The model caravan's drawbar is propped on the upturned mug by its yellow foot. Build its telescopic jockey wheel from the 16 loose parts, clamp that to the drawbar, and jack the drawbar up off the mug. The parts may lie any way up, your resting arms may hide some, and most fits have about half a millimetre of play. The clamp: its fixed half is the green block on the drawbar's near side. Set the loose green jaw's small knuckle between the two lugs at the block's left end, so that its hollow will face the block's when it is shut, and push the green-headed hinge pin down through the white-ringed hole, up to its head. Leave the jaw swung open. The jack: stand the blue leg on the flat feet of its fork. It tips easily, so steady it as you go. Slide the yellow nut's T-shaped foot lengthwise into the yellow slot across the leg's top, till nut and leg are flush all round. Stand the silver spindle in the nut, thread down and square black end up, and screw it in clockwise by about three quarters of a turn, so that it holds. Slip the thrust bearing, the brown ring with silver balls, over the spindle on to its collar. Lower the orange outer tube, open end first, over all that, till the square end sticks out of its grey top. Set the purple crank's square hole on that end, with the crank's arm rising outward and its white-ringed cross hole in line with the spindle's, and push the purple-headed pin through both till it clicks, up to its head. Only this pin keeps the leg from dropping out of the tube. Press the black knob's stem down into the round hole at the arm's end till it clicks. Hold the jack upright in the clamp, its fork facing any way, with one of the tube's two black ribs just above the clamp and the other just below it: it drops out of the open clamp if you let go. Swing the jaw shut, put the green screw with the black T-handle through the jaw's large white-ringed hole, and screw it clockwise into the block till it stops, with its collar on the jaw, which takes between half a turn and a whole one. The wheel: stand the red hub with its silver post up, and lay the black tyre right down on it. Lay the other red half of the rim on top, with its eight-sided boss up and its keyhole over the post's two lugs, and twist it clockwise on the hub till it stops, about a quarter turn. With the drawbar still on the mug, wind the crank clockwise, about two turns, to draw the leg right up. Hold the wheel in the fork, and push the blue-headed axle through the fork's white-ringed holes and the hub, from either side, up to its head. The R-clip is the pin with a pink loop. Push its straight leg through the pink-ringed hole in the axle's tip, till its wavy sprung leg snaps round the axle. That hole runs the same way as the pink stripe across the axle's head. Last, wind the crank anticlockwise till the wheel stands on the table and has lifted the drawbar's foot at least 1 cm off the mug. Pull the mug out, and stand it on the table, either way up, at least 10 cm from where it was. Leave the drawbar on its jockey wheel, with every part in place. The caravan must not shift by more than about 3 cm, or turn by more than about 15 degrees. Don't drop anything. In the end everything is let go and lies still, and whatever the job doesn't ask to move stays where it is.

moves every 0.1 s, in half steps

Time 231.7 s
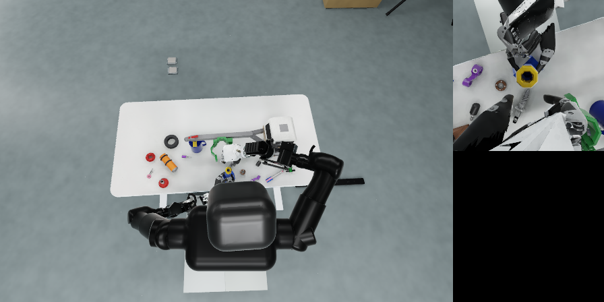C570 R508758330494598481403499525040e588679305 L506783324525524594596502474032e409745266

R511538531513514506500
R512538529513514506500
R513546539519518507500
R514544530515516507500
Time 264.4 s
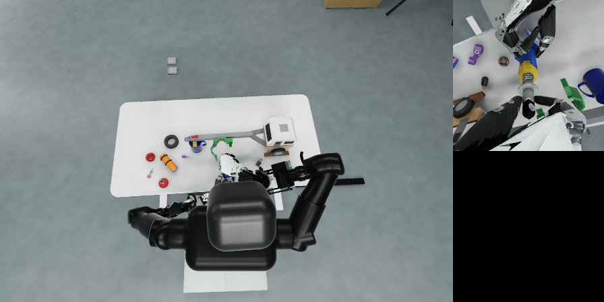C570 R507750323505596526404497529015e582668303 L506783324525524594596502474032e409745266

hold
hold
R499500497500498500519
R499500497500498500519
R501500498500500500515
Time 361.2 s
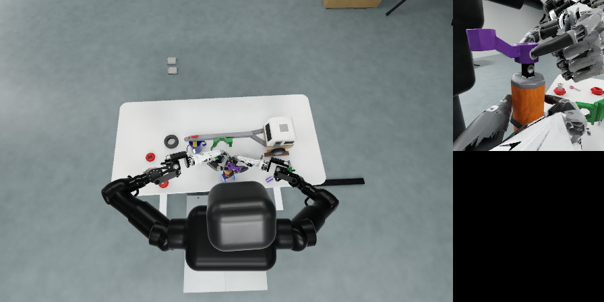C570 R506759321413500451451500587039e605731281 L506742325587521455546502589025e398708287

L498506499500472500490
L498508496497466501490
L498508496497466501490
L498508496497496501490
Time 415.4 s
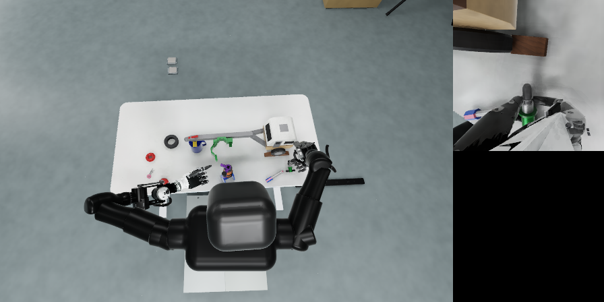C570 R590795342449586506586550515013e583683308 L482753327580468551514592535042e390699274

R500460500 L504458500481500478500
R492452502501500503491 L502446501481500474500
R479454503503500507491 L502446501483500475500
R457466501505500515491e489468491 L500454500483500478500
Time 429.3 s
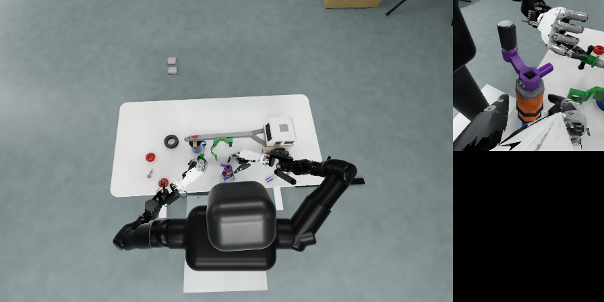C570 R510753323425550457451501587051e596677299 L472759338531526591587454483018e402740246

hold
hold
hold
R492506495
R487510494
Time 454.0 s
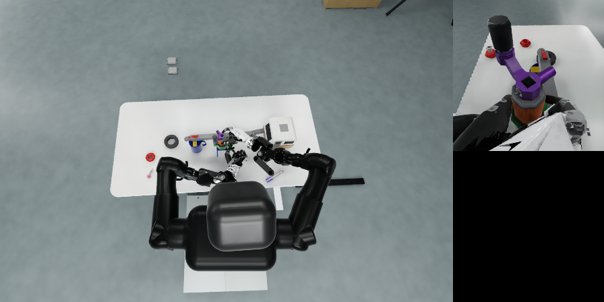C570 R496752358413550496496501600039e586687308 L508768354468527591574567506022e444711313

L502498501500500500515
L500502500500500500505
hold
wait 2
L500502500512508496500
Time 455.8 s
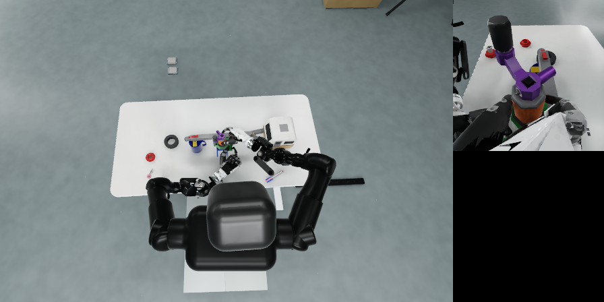C570 R496752358413550496496501600039e586687308 L509767355507465594591541508029e428736297

L494512501528516489500e510560447
L492518497513508494469
L497512498501502498469
L501502498500500500485
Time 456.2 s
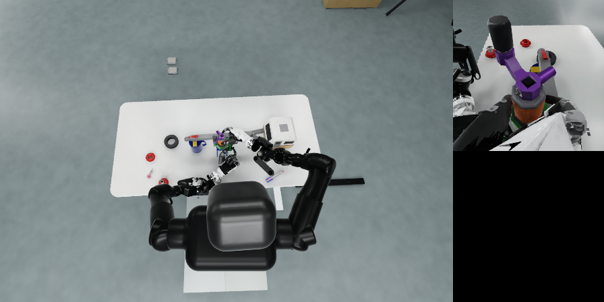C570 R496752358413550496496501600039e586687308 L508768356512454588593536506019e428743291

L501502498500500500485
L501502498500500500485
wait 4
L501502498498500515490
L501502498497500531490
L500500500497502538490
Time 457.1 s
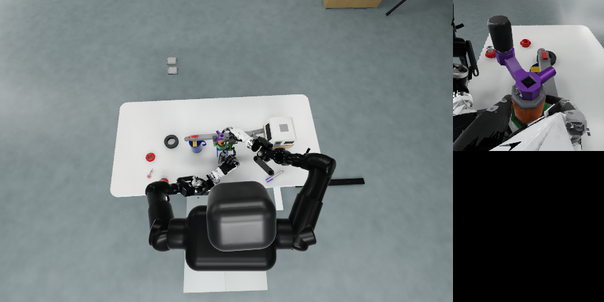C570 R496752358413550496496501600039e586687308 L508768356517457589588548507019e426739294

L500498500496502540490e464450522
L500500500496502540490e468454517
L498500499497502538490
L498500499497502538490
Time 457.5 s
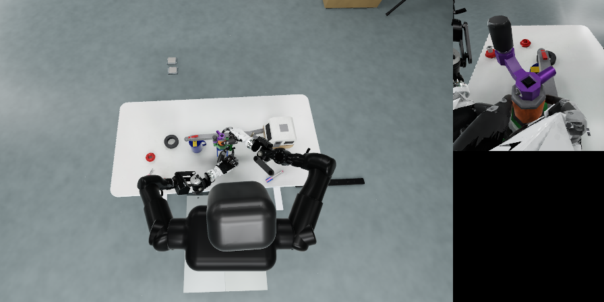C570 R496752358413550496496501600039e586687308 L508768356528465590571570505019e421729299

L498500499497502538490
L498498499499502539490
L498498499499502539490
L500498500497502538490
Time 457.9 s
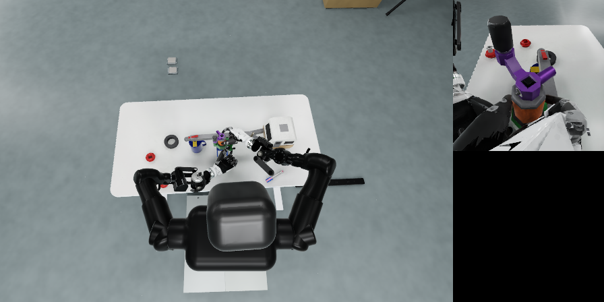C570 R496752358413550496496501600039e586687308 L508768356536475590552585503019e420720303

L500498500497500538490
L500498500497500538490
L498498499497500538490
L498498499497502538490
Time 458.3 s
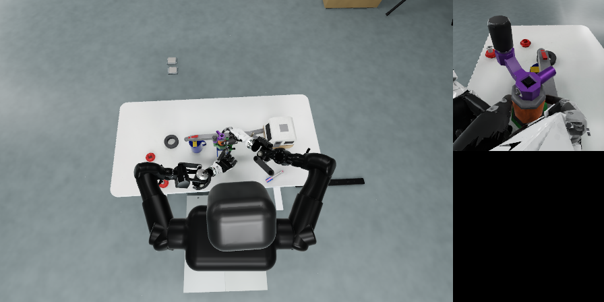C570 R496752358413550496496501600039e586687308 L508768356541489590524597501019e424710308

L500500500497502538490
L500500500499500539490
L500498500499500539490
L500498500497500538490
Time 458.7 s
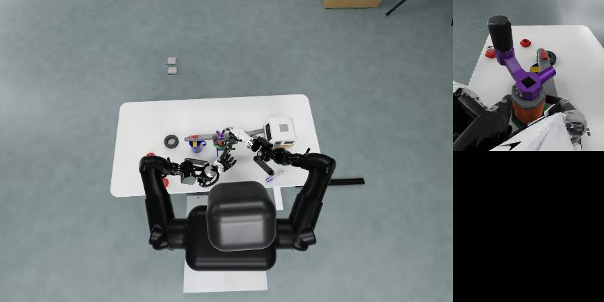C570 R496752358413550496496501600039e586687308 L507768356542503591498600498019e432700311

L500498500498502541490
L500496500499504542490
L500498500499502542490e594426491
L500498500499502542490e591438484
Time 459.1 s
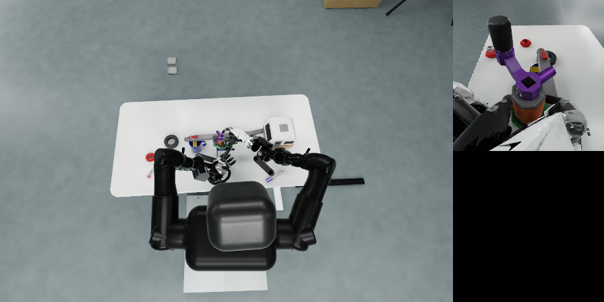C570 R496752358413550496496501600039e586687308 L507768356540516590470595496019e450684312

L500496500498502541490
L500498500499502523490
L500498500502502508490
hold
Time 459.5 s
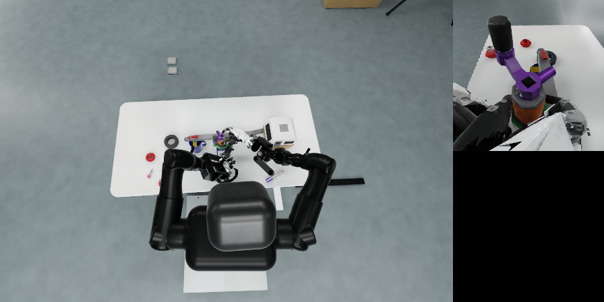C570 R496752358413550496496501600039e586687308 L507768356538522590457590495019e459679310

hold
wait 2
L500500500500500500519
L500500500500500500519
L498500499500500500515
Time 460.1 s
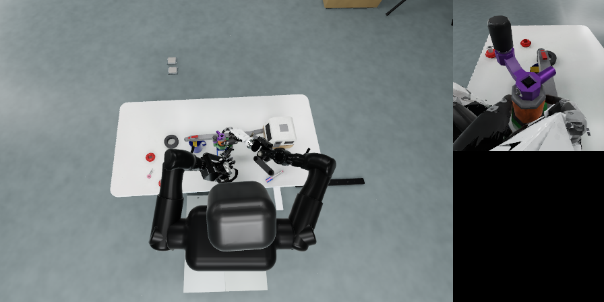C570 R496752358413550496496501600039e586687308 L507768356538523590457590496028e459679310

hold
hold
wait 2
L502498482
L503498466
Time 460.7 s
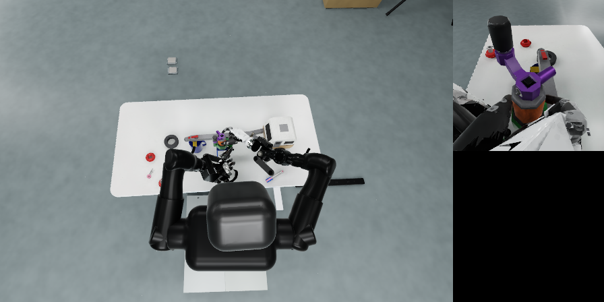C570 R496752358413550496496501600039e586687308 L506768355537523590457590495029e460678310

L506498464
L506498480500498486500
L504498493498494470500
L496502500494490465500
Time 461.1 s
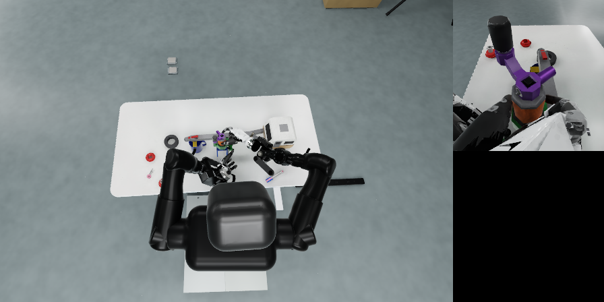C570 R496752358413550496496501600039e586687308 L508767350538518591470595494029e460677309

L494504501494490465500
L496504500497490465500
L494504498497490465500
L494506498494490465500
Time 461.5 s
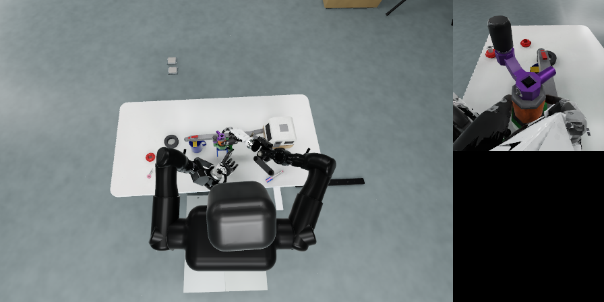C570 R496752358413550496496501600039e586687308 L508767350536511593493599491029e452680311

L496504500494490465500
L496504500495490463500
L496506500495490463500
L494506498494490465500
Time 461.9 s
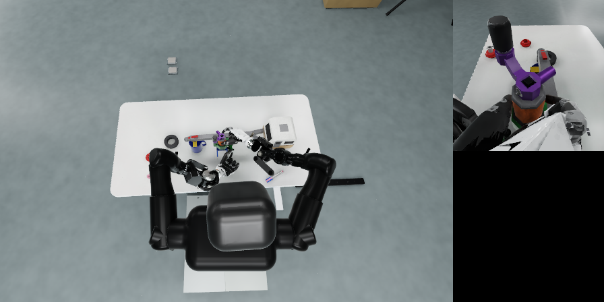C570 R496752358413550496496501600039e586687308 L509767350532505595520597488029e444687313

L495506497494490465500
L496506500495490463500
L496506500495490463500
L496506500495490466500
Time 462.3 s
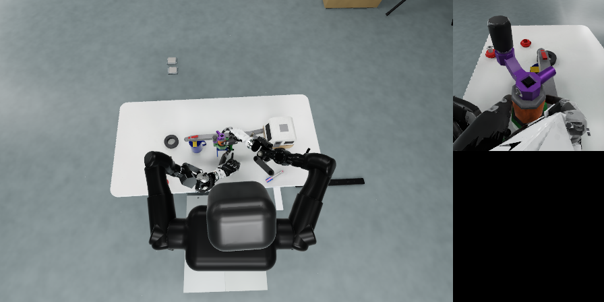C570 R496752358413550496496501600039e586687308 L509768350526500596548587487029e436697313

L496504500495490466500
L497504501495490463500
L496506500495490463500
L496508500497490465500
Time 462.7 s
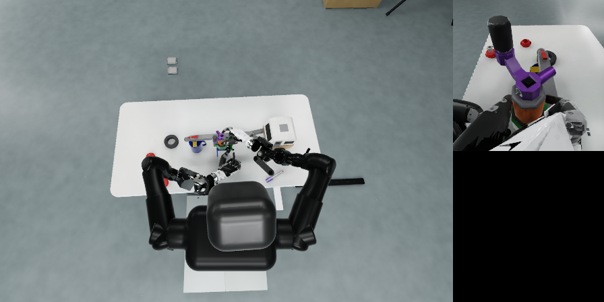C570 R496752358413550496496501600039e586687308 L509768349520496598569571489029e430707311

L496506500497490465500
L496508500494490465500e464574467
L493508500494490465500e464578460
L488512500494488465500
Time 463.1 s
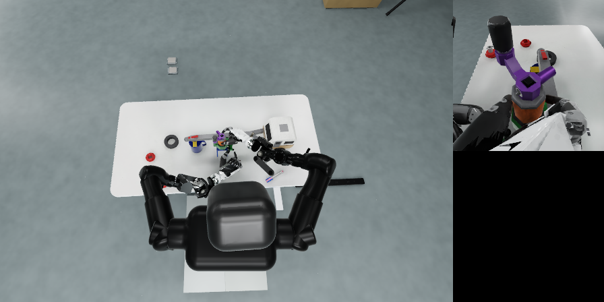C570 R496752358413550496496501600039e586687308 L510767350514494599584553491029e425719306

L492510497494488465500
L497510498494490465500
L499510497494490465500e489574446
L497510498495490463500e494576439
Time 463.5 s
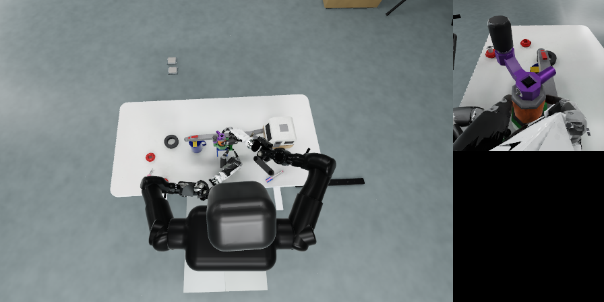C570 R496752358413550496496501600039e586687308 L509767350505494600595530497029e423732298

L496514495492490464500
L499514494494490465500
L500506496495490463500
L500508496494490465500
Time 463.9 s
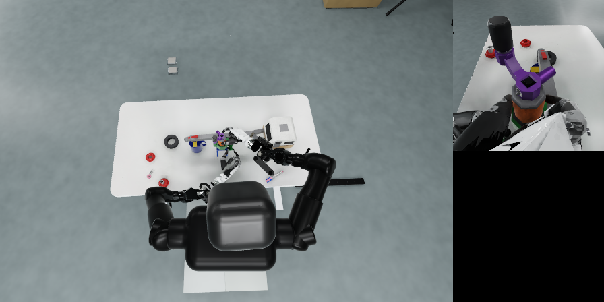C570 R496752358413550496496501600039e586687308 L509767350496497600600501504029e425745287

L502508497494492465500e525556435
L501508506497496479500e518540450
L495514511497496493500
L496504517
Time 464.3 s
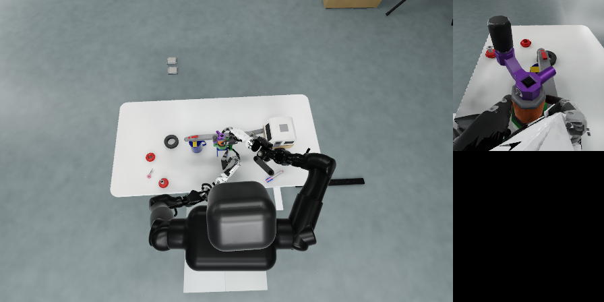C570 R496752358413550496496501600039e586687308 L509768351493500600599489507029e428751280

L501500510
L501498510
L501498513e502508489
L499498516e503508488
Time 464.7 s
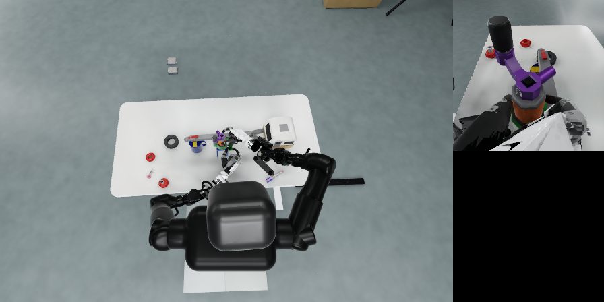C570 R496752358413550496496501600039e586687308 L509767354493499600599488507029e429751280

L498506515
L499504509497500501469
L501500503500500500469
L500498500500500500486
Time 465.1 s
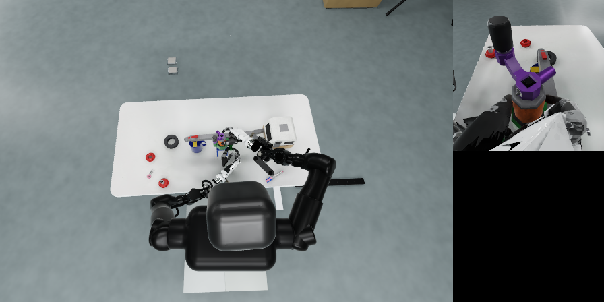C570 R496752358413550496496501600039e586687308 L509768355493500600599488507018e429751280

L500500500500500500486
L500500500500500500486
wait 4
L500500500499500516490
L500500500498500532490
L499498502497502538490
L499498502497502538490
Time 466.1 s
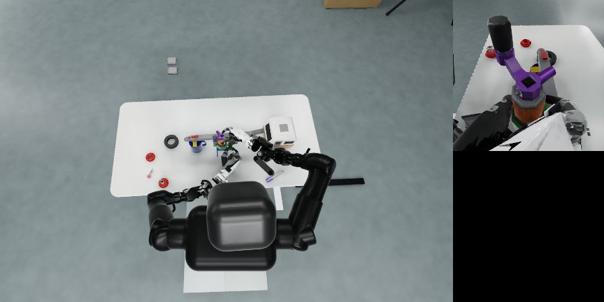C570 R496752358413550496496501600039e586687308 L509768355493500600599510507018e426746285

L499498502497502538490
L499498502497500538490
L499498502498500541490
L500498500498500541490
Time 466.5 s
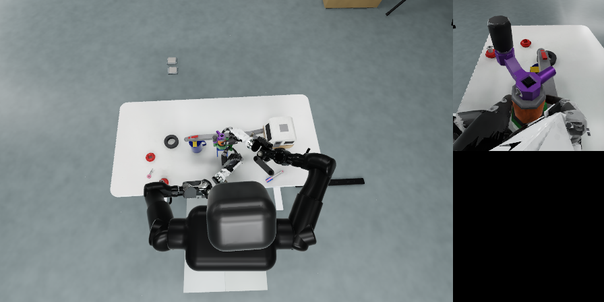C570 R496752358413550496496501600039e586687308 L508769355492501600592538507018e424738293

L499498502497502538490e502470530
L501496503497502538490e506470528
L500498500497500538490
L502498501497500538490
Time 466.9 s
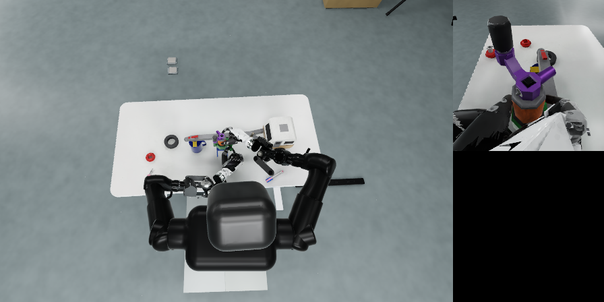C570 R496752358413550496496501600039e586687308 L508769355493501600578562505018e427730301

L502498501497500538490
L502498501499500539490
L499498502498500541490e601342583
L501494503500504548490e607354556
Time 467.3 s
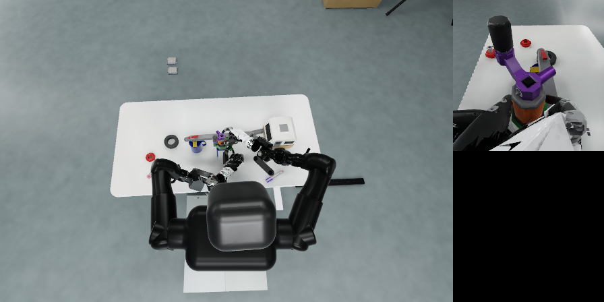C570 R496752358413550496496501600039e586687308 L508768355492502600561579504020e439712312

L501496503501504532490
L499500502501502513490
L496504502
L494504501
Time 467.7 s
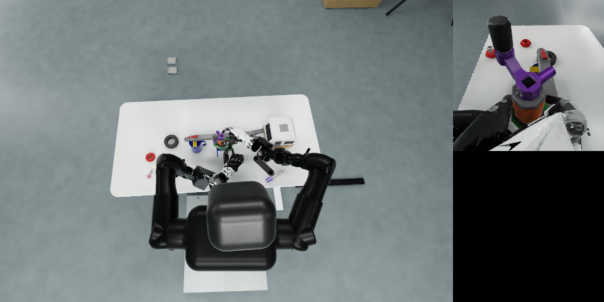C570 R496752358413550496496501600039e586687308 L508768355493501600554584503021e445705314

L494504501
L494504501
L494504501
L497504501
L497504501
L494504501
L494504501
L494504501
L497504501
L497502501
L500500500500500500490
L499500502500500500521
L500502500500500500521
L500502500500500500517
L499498502500498500506
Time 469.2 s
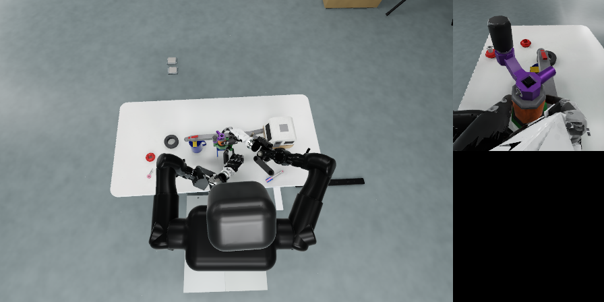C570 R496752358413550496496501600039e586687308 L508768355494501600553585503031e445705314

hold
hold
hold
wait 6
L499500483
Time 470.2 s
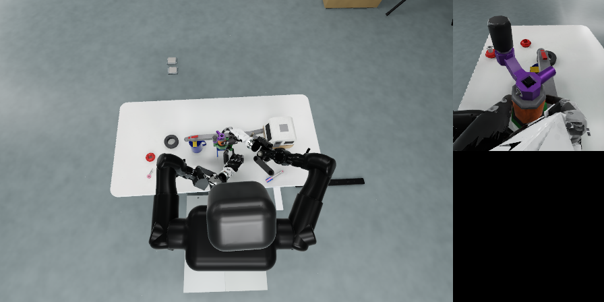C570 R496752358413550496496501600039e586687308 L508768355493501600553585503032e446704314

L501500465
L489518462494502491500
L477534466486502484500
L460542481485494476500
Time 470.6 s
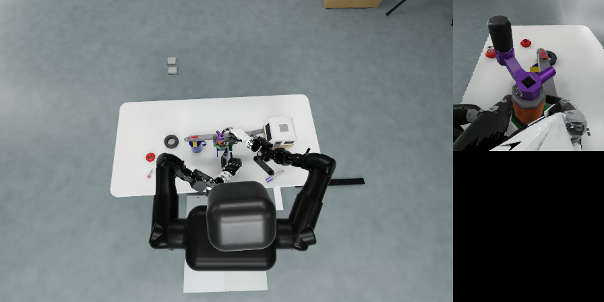C570 R496752358413550496496501600039e586687308 L505770350492504600558581502035e445704314

L454544487483490470500
L452542490486484470500e420570470
L450538492489478472500e428574461
L452536493491476473500
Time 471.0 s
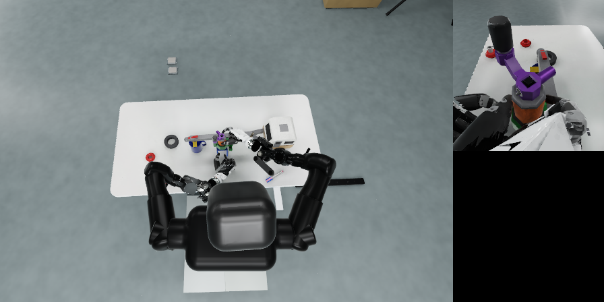C570 R496752358413550496496501600039e586687308 L495777349481515597575566504035e429718308

L453532496493476474500
L453526496496476473500
L451526495496476473500e447564438
L446526492497474475500e446566428
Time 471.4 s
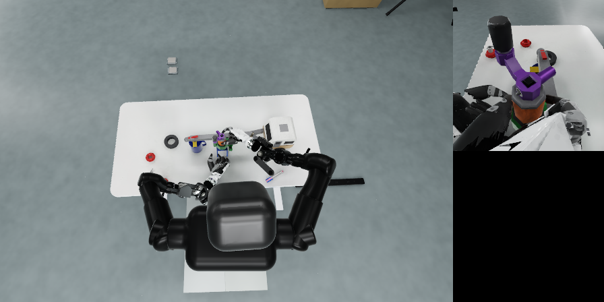C570 R496752358413550496496501600039e586687308 L486781350468521592584550518035e420728299

L438530486496472476500
L435524482498474477500
L431520482500474478500
L458514485499484487500e471536434
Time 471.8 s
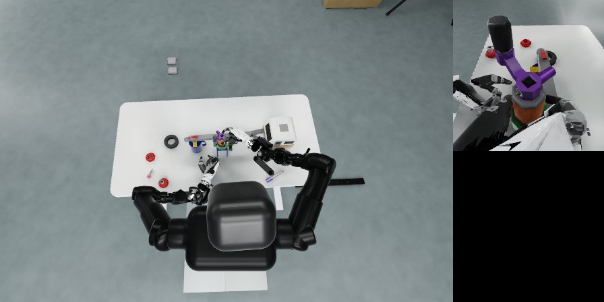C570 R496752358413550496496501600039e586687308 L474784349455527585586538533035e413736288

L460514481499484487496e475536427
L443516473499478483500
L454514475499484487500
L456508476500484488500e485520431
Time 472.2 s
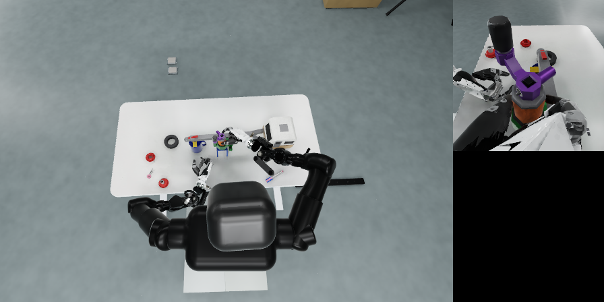C570 R496752358413550496496501600039e586687308 L463785346446531579584530546034e409742274

L446504473504478483500e486524415
L454514468499482487500
L457510468499484487500
L446498470502478485500e497512420
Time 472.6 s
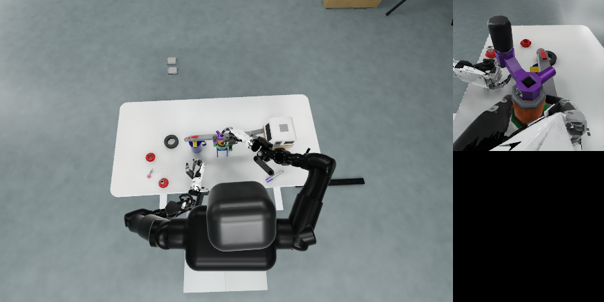C570 R496752358413550496496501600039e586687308 L452785342439535571579521558034e407744261

L453504470502482489500e503514421
L455510462500482488500
L451502462502478485500
L457498468503480488500
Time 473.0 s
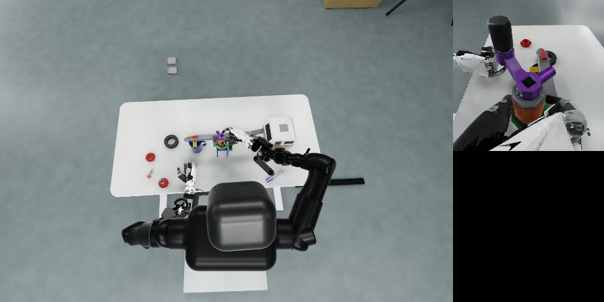C570 R496752358413550496496501600039e586687308 L443786336432539563571514569034e407746249

L457498463502480489500e518506424
L450494459503478488500e525504412
L460504458500480488500
L462500459500480488500
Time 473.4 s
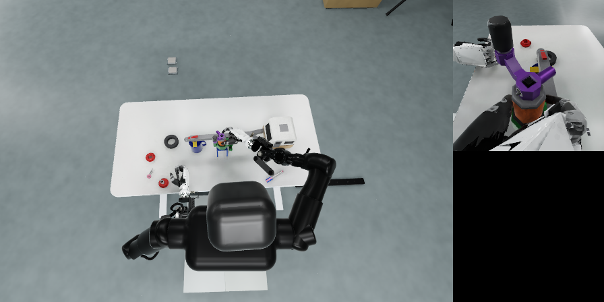C570 R496752358413550496496501600039e586687308 L432785329426543551560508580034e410746235

L453492458504476486500
L460492463505480489500e535496430
L468496465503484492500e543498433
L473500464501484491500
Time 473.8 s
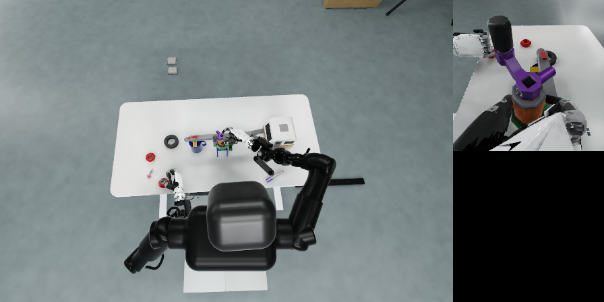C570 R496752358413550496496501600039e586687308 L423784322422547542548503587034e415745224

L478496472503486492500
L482494479503490495500
L485494483503492495500e531498466
L492496490502494497500e534500469
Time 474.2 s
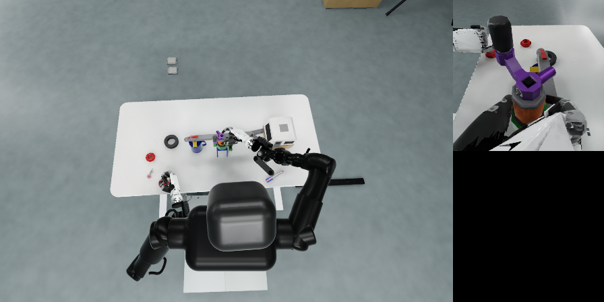C570 R496752358413550496496501600039e586687308 L419783318421549537542500591034e419744218

L496504491500496496500
L497508493502498497500
L495508492
L497510493501496498500e526504486
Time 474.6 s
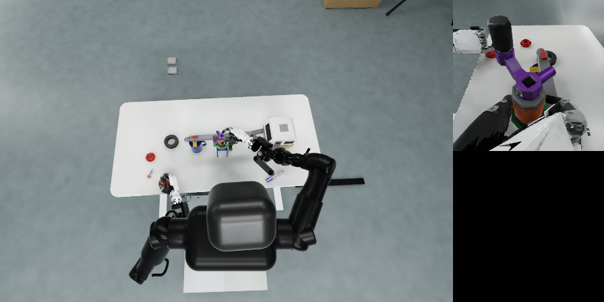C570 R496752358413550496496501600039e586687308 L418785317421550535540500591034e422744216

L496508495e527506487
L499508494
hold
hold
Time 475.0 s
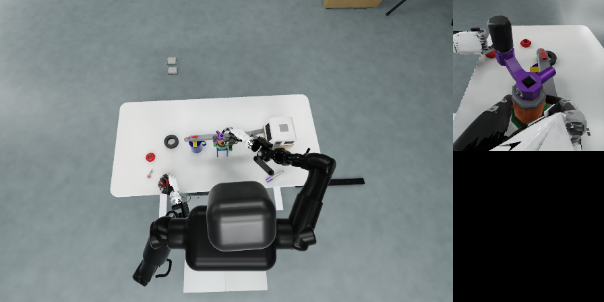C570 R496752358413550496496501600039e586687308 L417787316421550534539500592034e425744215

L502496501
L502496501
L502496501
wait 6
R500500500501500498522 L500512500
